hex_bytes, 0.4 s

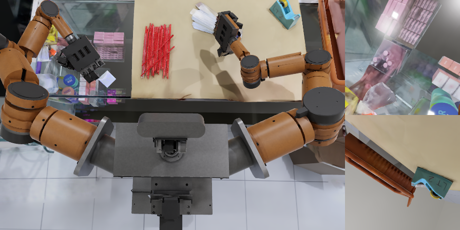R 326 1194 687, 84 50 23, 17 18 -97, 28, tips -97 -78 145, -96 -114 149, -63 -118 143, -38 -90 41, -19 -109 34. L -448 1228 502, -31 94 15, 91 34 -25, 70, tips -95 70 152, -115 139 151, -92 160 149, -36 90 43, -19 109 34. Camera 1270, 0 98 22, 100 0 0

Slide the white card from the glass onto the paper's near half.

800800800800800800D3480080080080080080080080080080080080080080080086D7D08DF7EB82F8B789D80080080080080080080A7EB7EC800800800800800800
